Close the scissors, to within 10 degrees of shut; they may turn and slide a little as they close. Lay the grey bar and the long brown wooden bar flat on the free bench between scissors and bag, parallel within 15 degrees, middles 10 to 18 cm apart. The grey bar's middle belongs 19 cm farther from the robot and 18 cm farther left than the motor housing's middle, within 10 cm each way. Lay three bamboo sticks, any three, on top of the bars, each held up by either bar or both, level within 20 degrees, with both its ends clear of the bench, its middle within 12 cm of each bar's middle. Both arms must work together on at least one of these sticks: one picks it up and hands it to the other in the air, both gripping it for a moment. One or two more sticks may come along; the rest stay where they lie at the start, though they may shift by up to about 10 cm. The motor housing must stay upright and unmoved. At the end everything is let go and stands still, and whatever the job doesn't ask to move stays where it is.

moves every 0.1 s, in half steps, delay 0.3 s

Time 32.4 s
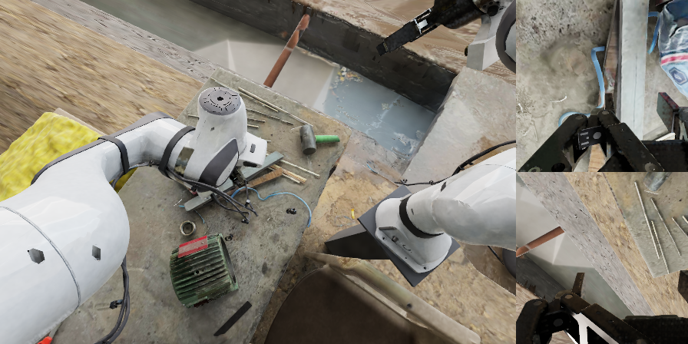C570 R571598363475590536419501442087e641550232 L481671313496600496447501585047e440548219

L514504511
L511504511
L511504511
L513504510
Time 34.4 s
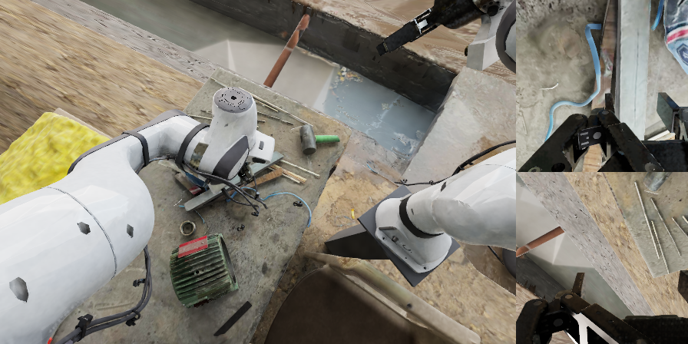C570 R571598363475590536419501442087e641550232 L486679317496600496447502585047e443555225

L499502501501500501460
L497500503501500501460
L499500501503500500460
L499502501503500500467
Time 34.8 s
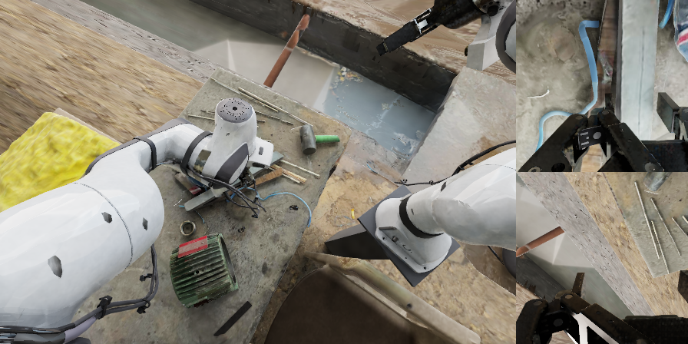C570 R571598363475590536419501442087e641550232 L486685317496600496447501585045e443558227

L499502501501500501467
L499500501501500501467
L499488501
L497476500
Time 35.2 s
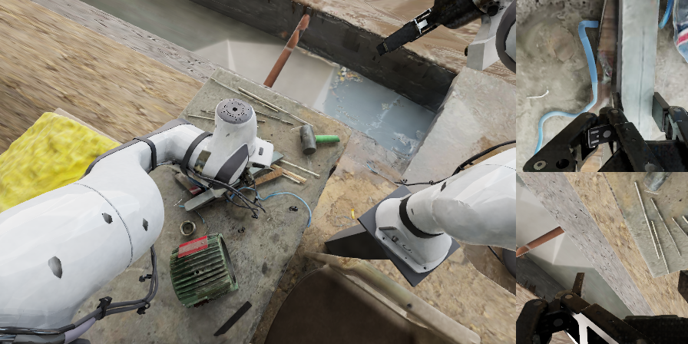C570 R571598363475590536419501442087e641550232 L486685318496600496447501585033e443558227

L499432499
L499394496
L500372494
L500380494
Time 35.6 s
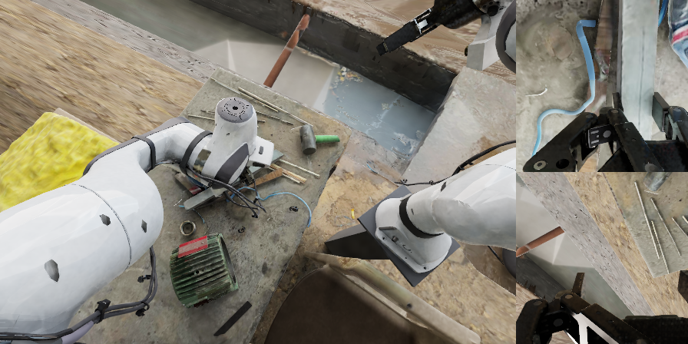C570 R571598363475590536419501442087e641550232 L485682318495600498447500585033e443556226

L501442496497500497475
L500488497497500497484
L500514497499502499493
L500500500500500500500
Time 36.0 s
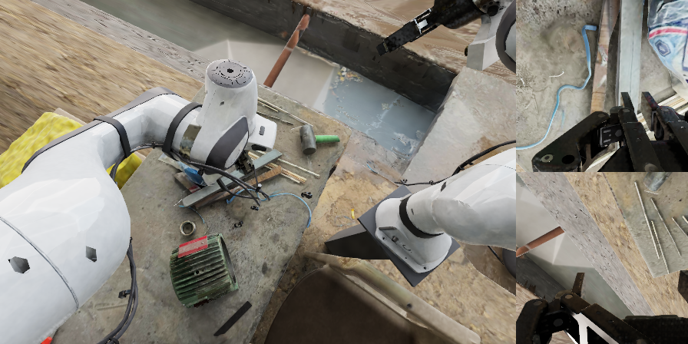C570 R571598363475590536419501442087e641550232 L485658318495600498447499585012e442548218

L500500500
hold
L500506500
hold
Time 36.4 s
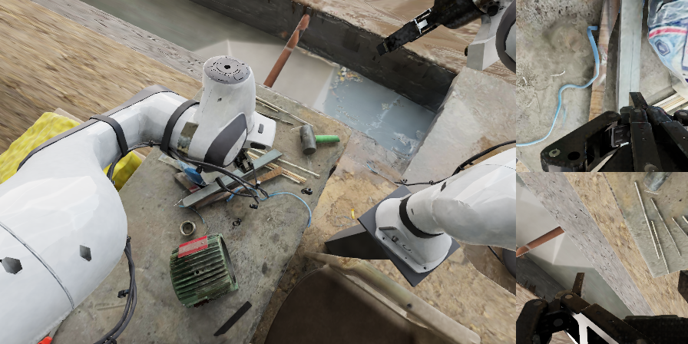C570 R571598363475590536419501442087e641550232 L485659318496600497447500585000e442547218

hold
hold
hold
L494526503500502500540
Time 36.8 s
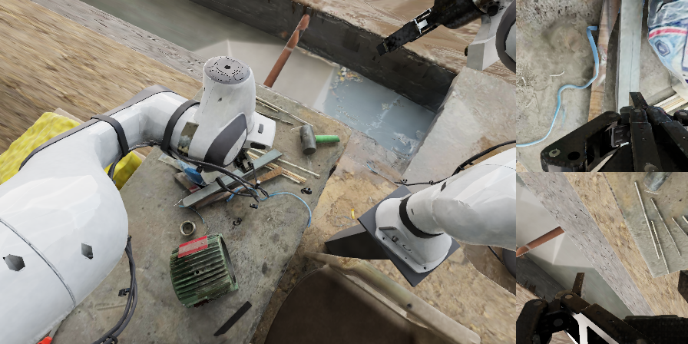C570 R571598363475590536419501442087e641550232 L485659318496600497446500584000e442548219

L490554507500502500540
L490576510501502499540
L494572509501502499533
L499562504501502499523
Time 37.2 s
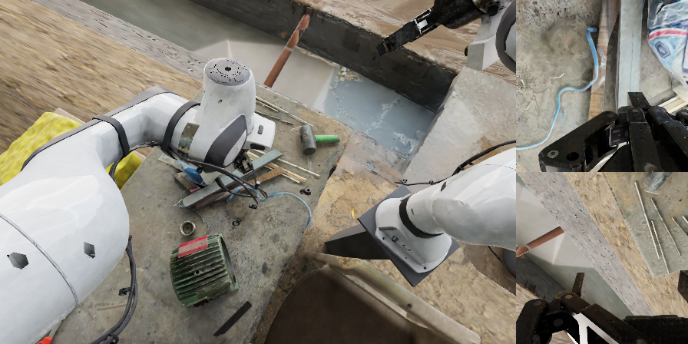C570 R571598363475590536419501442087e641550232 L484662318495600497447500585008e442549220

L501562501500502500513
L501562501
L501556504
L501530504
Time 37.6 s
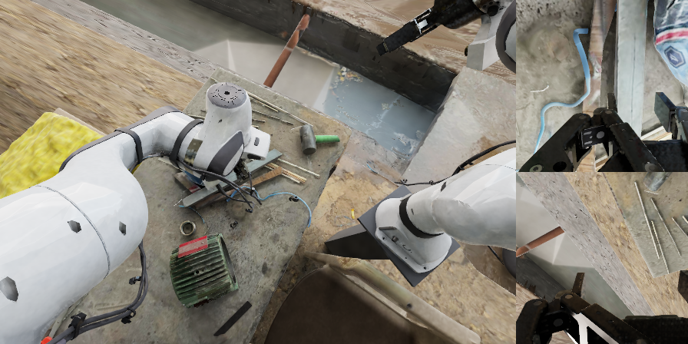C570 R571598363475590536419501442087e641550232 L483677319496600497448501585044e442555225

L500514503
L501500501500500500460
L499500501500500500460
L500500500500500500460
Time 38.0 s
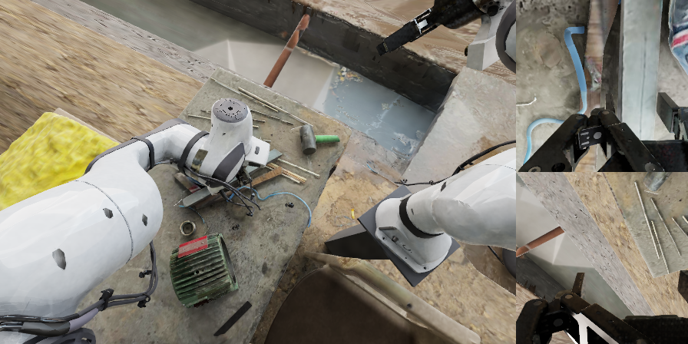C570 R571598363475590536419501442087e641550232 L483687319496600497448501586046e443560228

L500500500500500500467
L500500500500500500467
L500500500500500500467
L500488500
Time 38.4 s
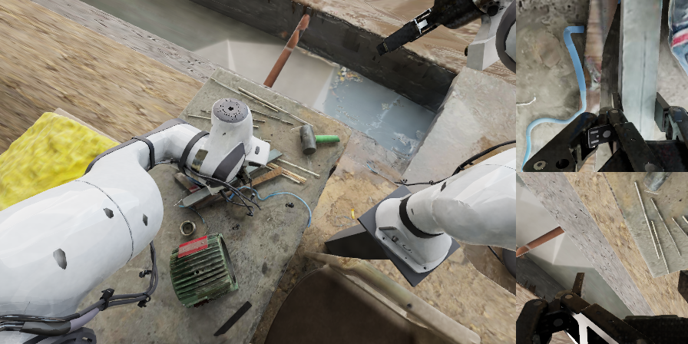C570 R571598363475590536419501442087e641550232 L483687320496600497448501586033e443560228

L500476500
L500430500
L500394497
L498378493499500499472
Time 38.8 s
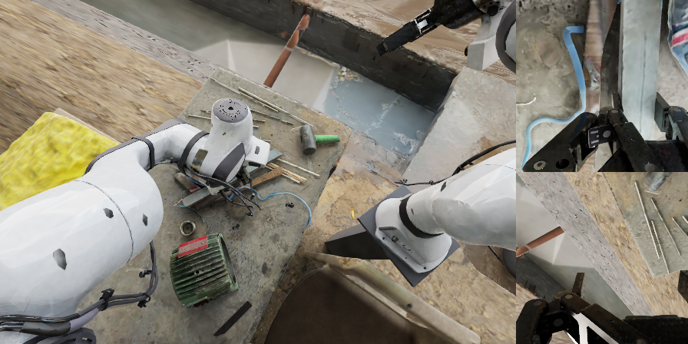C570 R571598363475590536419501442087e641550232 L483686320496600497448501586033e443559228

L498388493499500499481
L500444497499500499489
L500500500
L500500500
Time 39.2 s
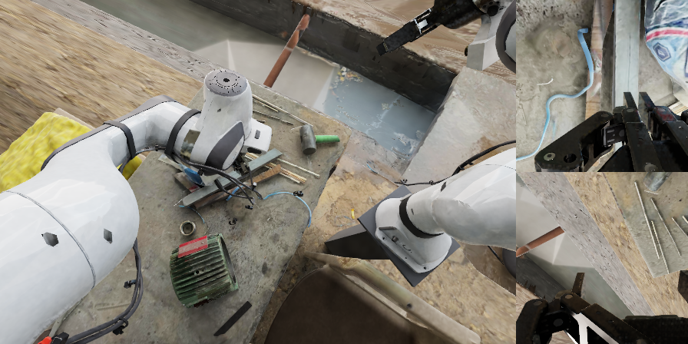C570 R571598363475590536419501442087e641550232 L483665320496600498448500586008e442551222

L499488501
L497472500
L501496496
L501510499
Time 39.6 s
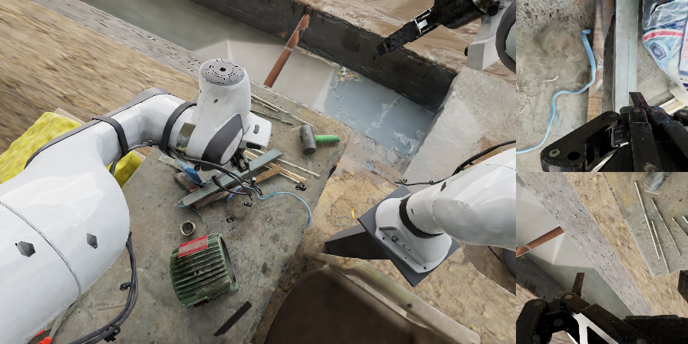C570 R571598363475590536419501442087e641550232 L483661320496600497448500585000e441549220

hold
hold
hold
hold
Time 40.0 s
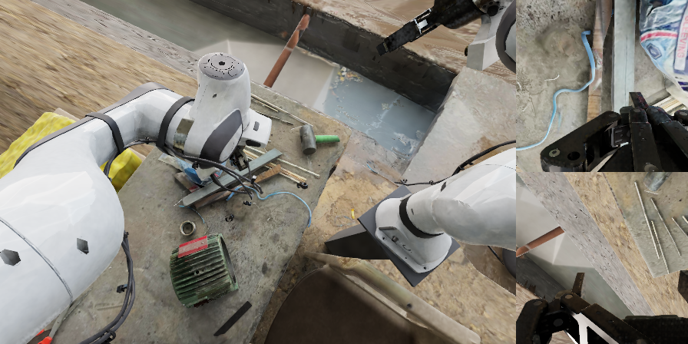C570 R571598363475590536419501442087e641550232 L483659320496600497448500585000e441548219

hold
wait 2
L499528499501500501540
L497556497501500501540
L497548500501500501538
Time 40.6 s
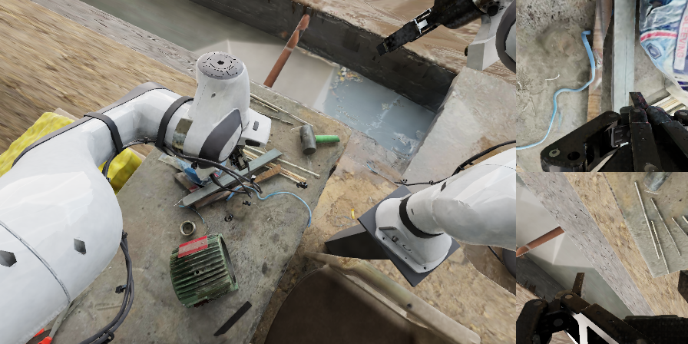C570 R571598363475590536419501442087e641550232 L483659320496600497448501586000e441548219

L499538501500500500529
L499526501500500503519
L496540499500500503509
L500530503
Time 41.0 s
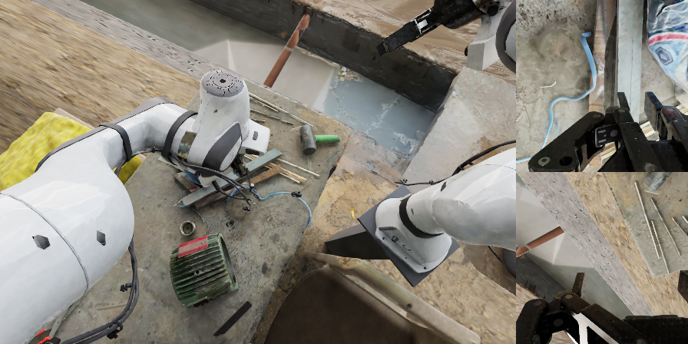C570 R571598363475590536419501442087e641550232 L482667319496600497448501586028e441551221

L497518503
L499514501
L497520500
L499522501
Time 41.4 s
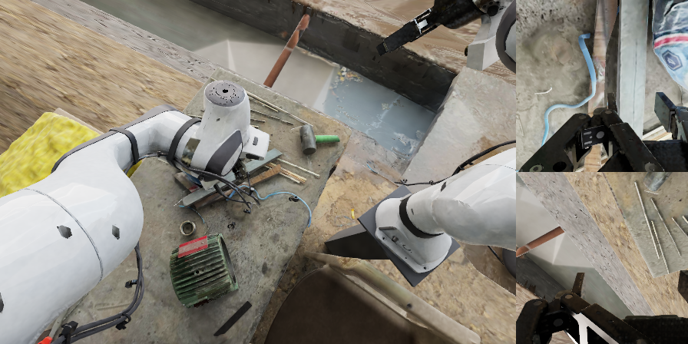C570 R571598363475590536419501442087e641550232 L482673319496600497448501586042e441553223

L497516503
L499514501
L499516501
L500516503
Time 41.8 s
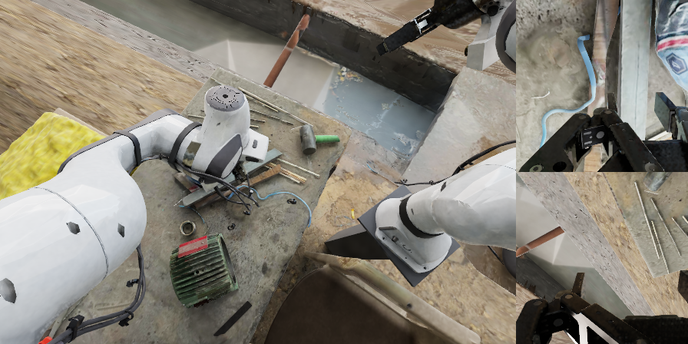C570 R571598363475590536419501442087e641550232 L482677318496600497448501586042e442554224

L500510503
L500504503
hold
hold
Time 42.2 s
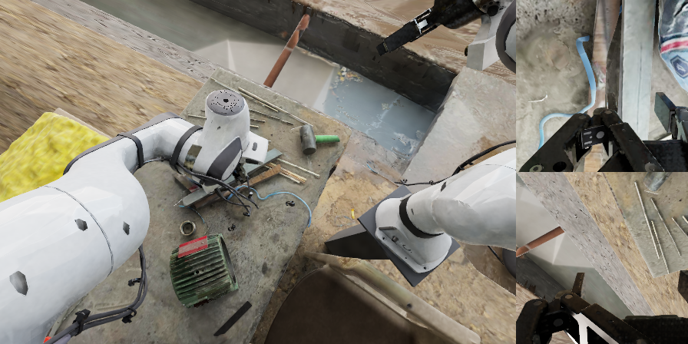C570 R571598363475590536419501442087e641550232 L482679318496600497448501586042e442555225

hold
hold
hold
hold
hold
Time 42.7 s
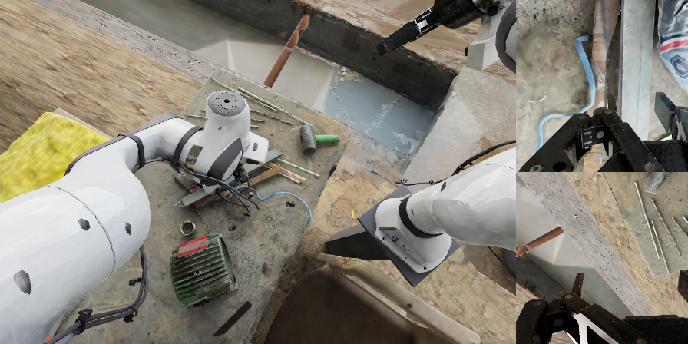C570 R571598363475590536419501442087e641550232 L482679318495600497448500586042e442555225

L499506504
L499510507
L499520507
L500522503
L501520501
L500514500
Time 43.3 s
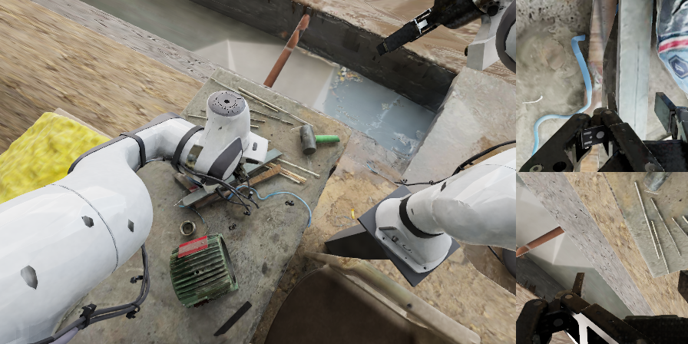C570 R571598363475590536419501442087e641550232 L481681319495600497448500586042e442556226

L500512500
L500514500
L500512500
L500510500
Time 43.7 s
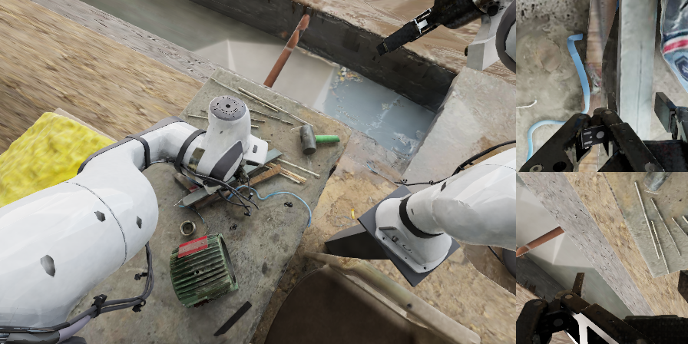C570 R571598363475590536419501442087e641550232 L481685319495600497448500586042e442558227

L500506500
L500504500500498500460
L501502501500498500460
L500500503500500500461
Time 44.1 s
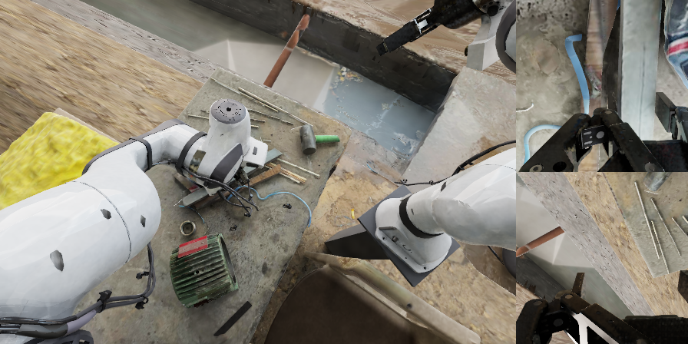C570 R571598363475590536419501442087e641550232 L481687319495600497448500586042e443559228

L500500500499500499467
L500500500499500499467
L500498500500500500467
hold
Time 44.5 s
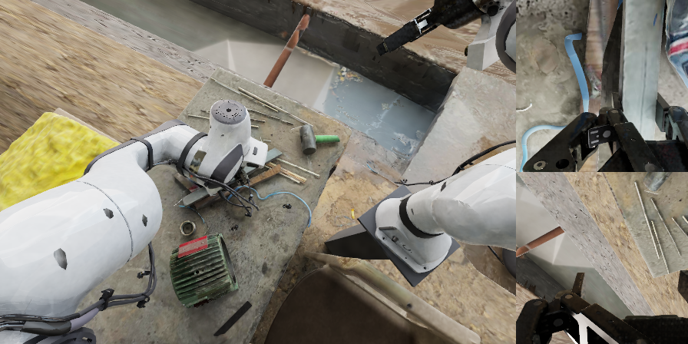C570 R571598363475590536419501442087e641550232 L481688319495600497448500585033e443560228

hold
L501490499
L500480497
L503468494
L503462491
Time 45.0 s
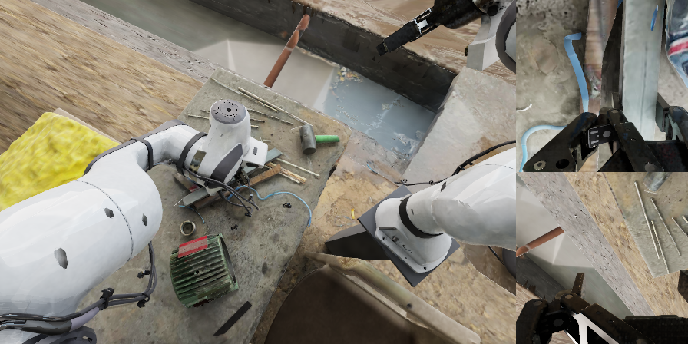C570 R571598363475590536419501442087e641550232 L482688319495600497448500585033e443559228

L504476493
L501492496
L500504497
hold
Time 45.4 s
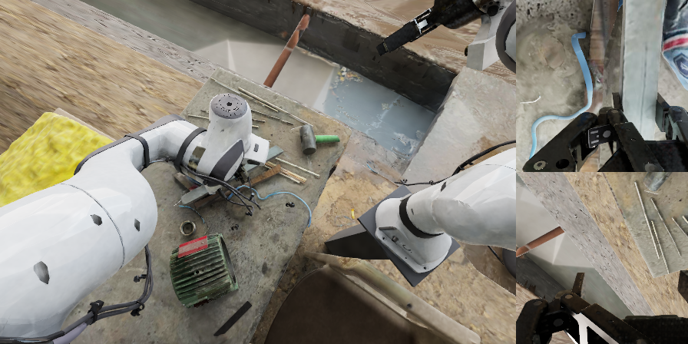C570 R571598363475590536419501442087e641550232 L482682319495600497448500585033e443557226

hold
hold
hold
hold
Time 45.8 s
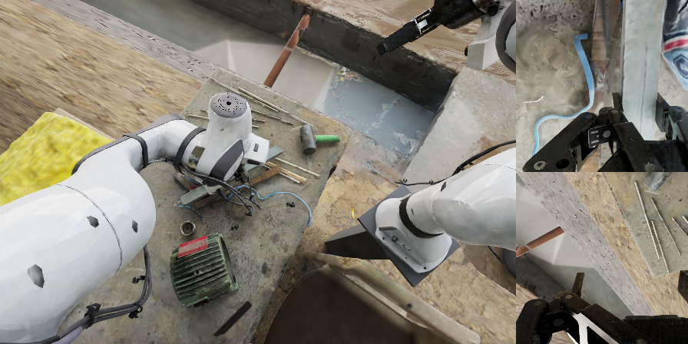C570 R571598363475590536419501442087e641550232 L482681319495600497447500585033e442556226

hold
L500480500
L500460500
L494438494
L489434489
L473446479
L461458471
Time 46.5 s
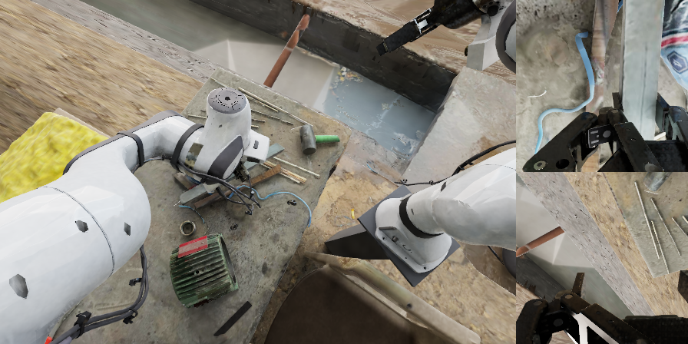C570 R571598363475590536419501442087e641550232 L482676319495600497448500585033e442553224

L450478462
L449488461
L449500461
L449500461
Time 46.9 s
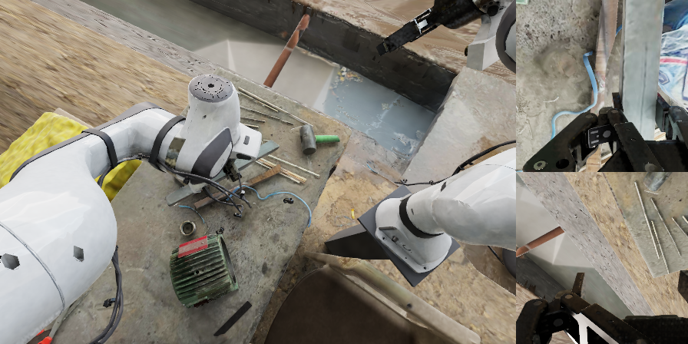C570 R571598363475590536419501442087e641550232 L476665314495600497448500585033e439546217

L449500461501486499490
L447498460501474499490
L447500460503466500490
L449500461503464500490
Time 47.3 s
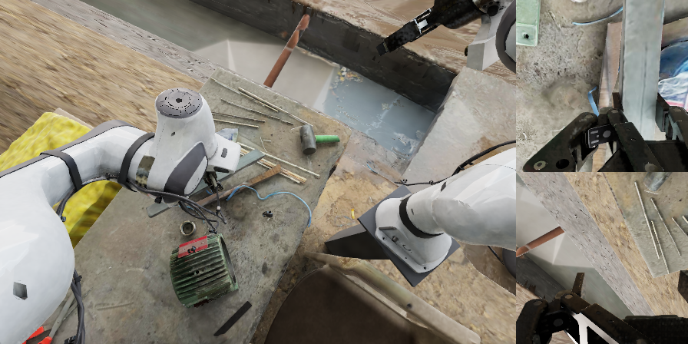C570 R571598363475590536419501442087e641550232 L465664306495600497446500584033e436539209

L449500461503464500490
L447498462501464499490
L447498462503464500490
L450498462503464500490
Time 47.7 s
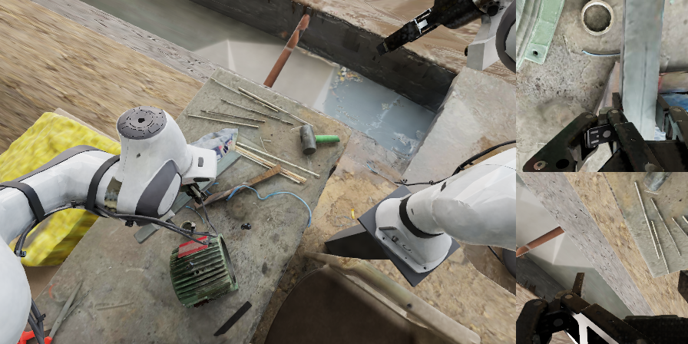C570 R571598363475590536419501442087e641550232 L453664298496600497427499568033e434534202

L450500460501464501490
L449500461500464500490
L447498462503464500490
L447498462503464500490
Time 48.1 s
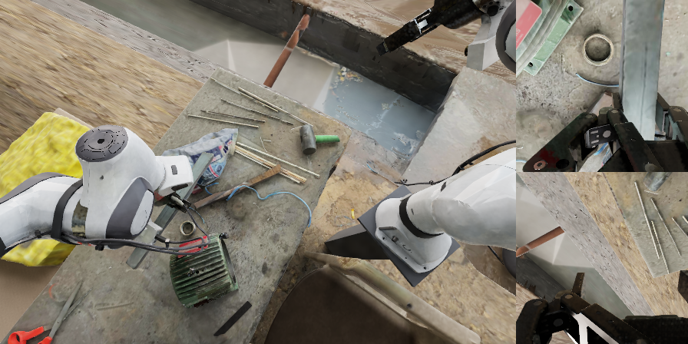C570 R571598363475590536419501442087e641550232 L442664289497600497411499545033e432531194

L449498461503464500490
L449498464503464500490
L449500464503464500490
L449500461503464500490
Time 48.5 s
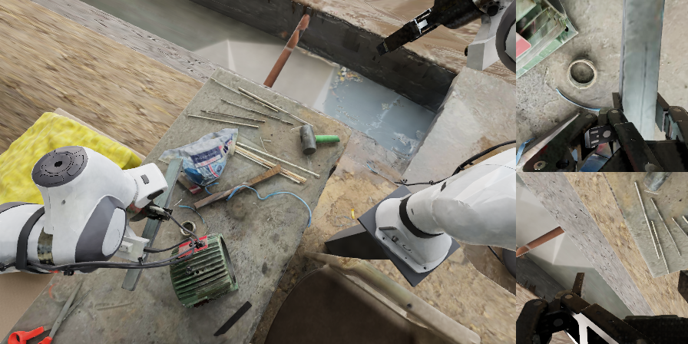C570 R571598363475590536419501442087e641550232 L430664281498600498402499519033e431528187

L449502464503464500490
L449504464503464500490
L453520468500464500490
L459534471500464500490
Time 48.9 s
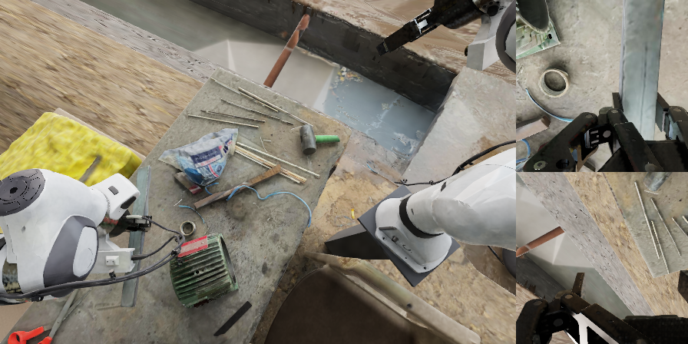C570 R571598363475590536419501442087e641550232 L419664273499600499400499491033e431526182

L471552483503464500490
L483562492503464500490
L494540500501480501490
L499532504501486501490
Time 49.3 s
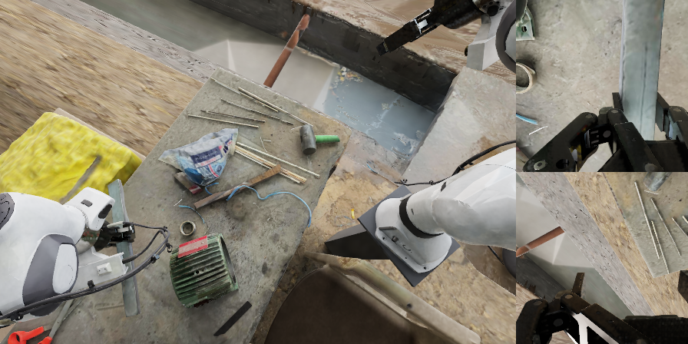C570 R571598363475590536419501442087e641550232 L409669265500600499407499464033e429526181

L497528506501484501490
L499542501500484500490
L499530504500490500490
L500518506
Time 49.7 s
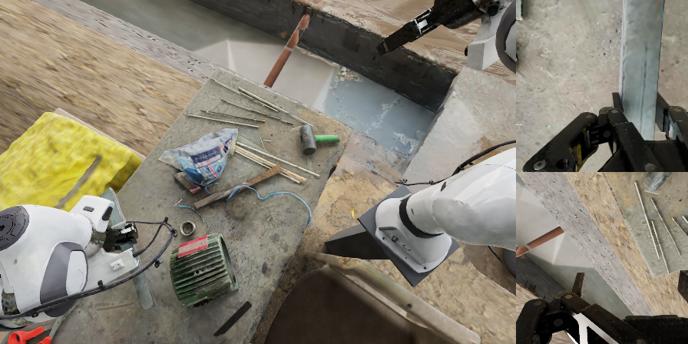C570 R571598363475590536419501442087e641550232 L408678264499600500414500449033e426528187

L499514504
L499520501
L499520504
L499514504
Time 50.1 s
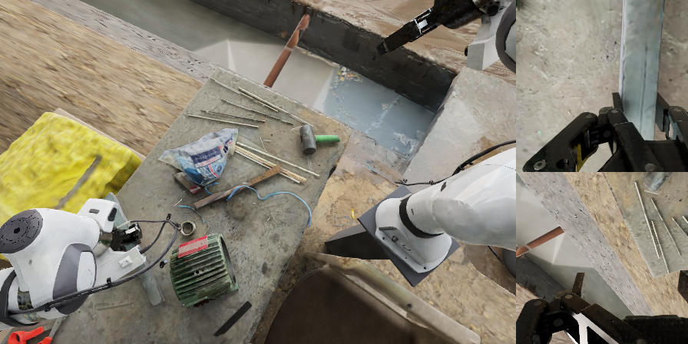C570 R571598363475590536419501442087e641550232 L408683264500600500417500444033e425530192

L499514504
L497514503
L499512504
L499506504500500500514
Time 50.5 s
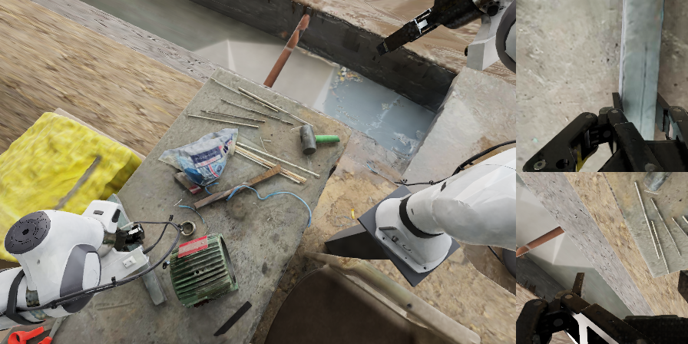C570 R571598363475590536419501442087e641550232 L408687264500600500417500444033e424532195

L500502503500500500513
L500502503500500500513
L499502501500500500507
hold
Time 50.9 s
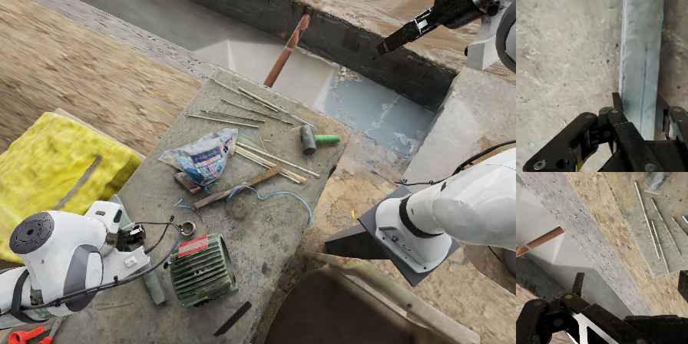C570 R571598363475590536419501442087e641550232 L408689264500600500417500444036e423532197

hold
L504472504
L509442506
L513424504499502501500
L526438508499516501494
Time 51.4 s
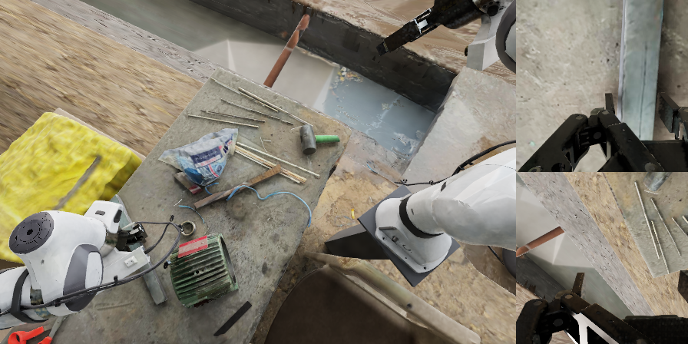C570 R571598363475590536419501442087e641550232 L408688265500600501417500444046e424532196

L537458516500530500494
L550468526499534499495
L551470528499532499500
R486522506497496497460 L556478529499532499500
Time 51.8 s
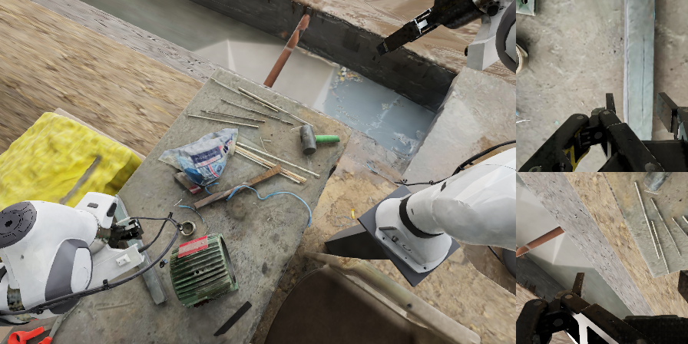C570 R571598363475590536419501442087e641550232 L412675267499600501413500451043e427528186

R472546512493492493460 L557484530500532500500
R459560519491490492460 L556488532499532501500
R461556520493490493460 L556490535499532501500
R465550516494492494460 L554492533497532500500
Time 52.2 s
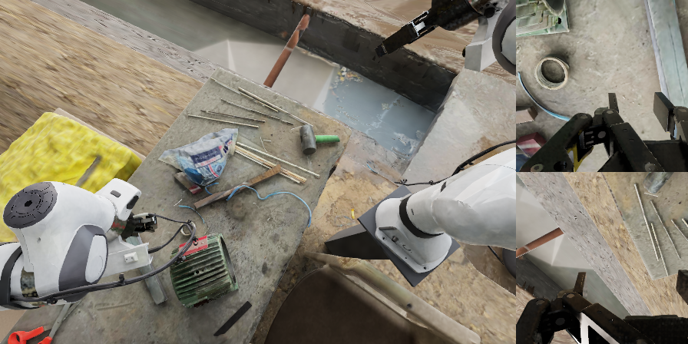C570 R570601363476591534420501440080e640548234 L423670273500600501403500475040e430527186

R466550515493492493466 L556494532499534499500
R463552517493490493475 L556496532500534500500
R462552519493490493484 L556498532500532500500
R463552517493490493493 L556502532499532501500
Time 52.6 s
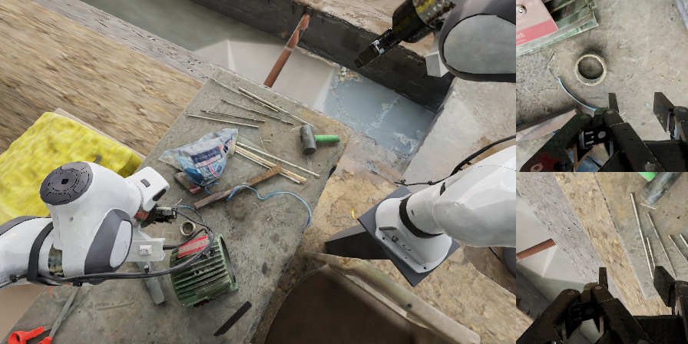C570 R562613366479594527424502435044e636538246 L435668281500600501400500500040e432528189

R463552515493490493500 L556502535499532501500
R463552517493492493500 L556506535499532501500
R463554517493492493500 L557506533499532501500
R462554519493490493500 L556506532499532501500
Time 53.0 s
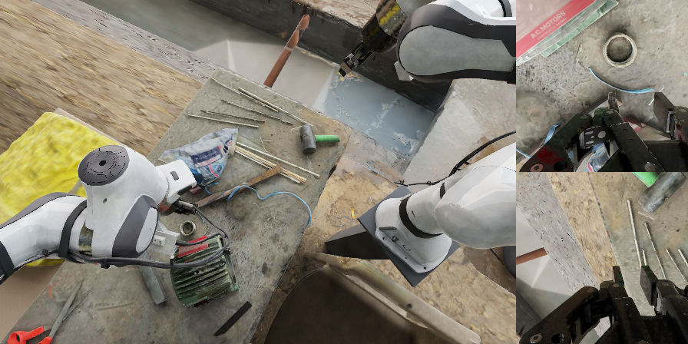C570 R555624369483596521429503429023e628530259 L448667288500600501403500525040e433530194

R461552517491490494500 L557504533499534501500
R462552516491492494500 L554504533500534500500
R463552517493492493500 L554504533500532500500
R463552517493490493500 L554506533499532501500
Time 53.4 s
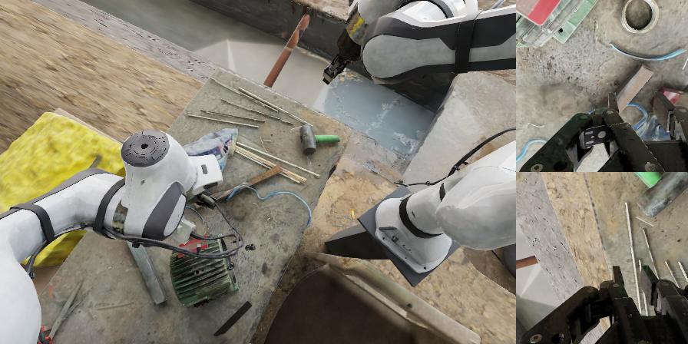C570 R548636372487598515434503425023e619525274 L460669295500600501412500548040e435534201

R463552517493490493500 L556506535499532501500
R463554517493492493500 L557506536499532501500
R462554516493492493500 L554506533499532501500
R462554516493490493500 L557504533499532501500
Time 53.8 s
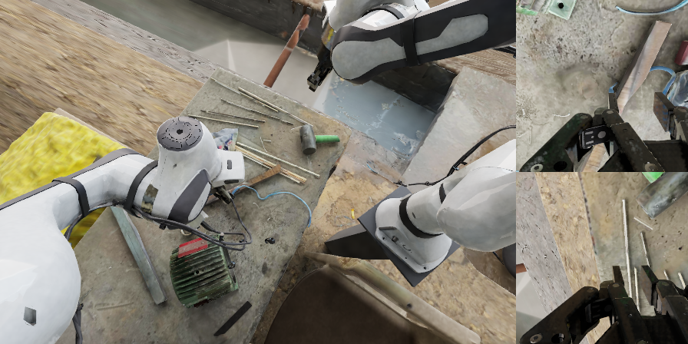C570 R541647375492599508440502420023e608524288 L473669301501600501427500569040e437539208

R463552517493490493500 L556504535499534501500
R468548516493492493500 L550504532499526501500
R470540513494494494500 L543504528500518500500
R478532512497496497500 L533502521500514500500
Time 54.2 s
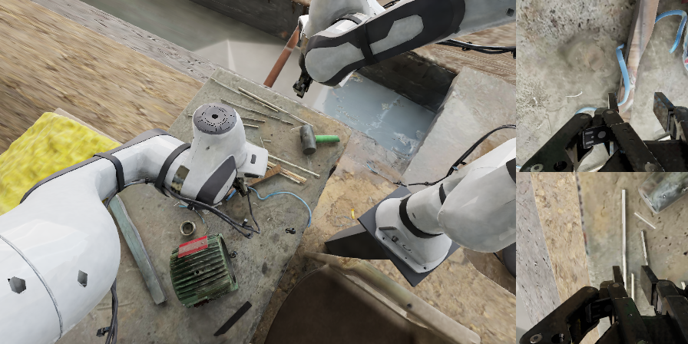C570 R534659378497600503445501416023e596527300 L485671308501600500447500585040e439544215

R489516506 L517502511499506501500
R490514504 L511500511
R489514506 L514500511
R486520506 L517502511
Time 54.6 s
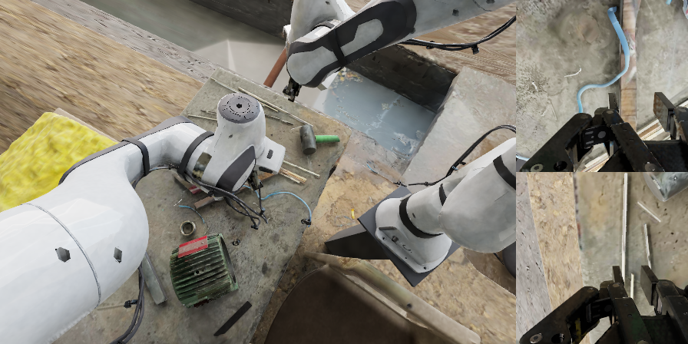C570 R529667381500600499449500414023e589530308 L494672313501600500458501591040e442550220

R489518506 L514502508
R490512504 L510502510
R492510503 L510500510
R490514504 L511502508
